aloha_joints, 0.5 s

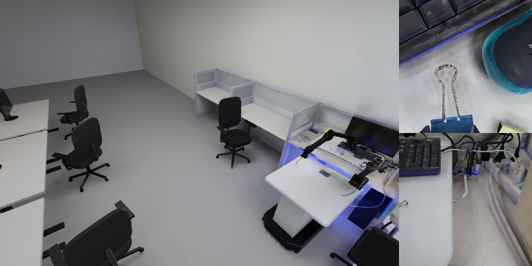R joints -1 16 20 -23 0 0, 239 -312 191, 94 -4 -34, -4 -100 0, 70. L joints -38 127 116 -50 -5 -13, 454 -7 114, 41 -21 -89, -38 -93 5, 26. Camera -2172 -513 1573, 46 71 -54, 84 -55 0
[-0.661, 2.224, 2.023, -0.867, -0.081, -0.228, 0.29, -0.024, 0.271, 0.356, -0.399, -0.004, 0.003, 0.79]

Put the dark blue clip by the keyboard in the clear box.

[-0.615, 1.992, 1.987, -1.340, -0.029, -0.269, 0.16, -0.024, 0.271, 0.356, -0.399, -0.004, 0.003, 0.79]
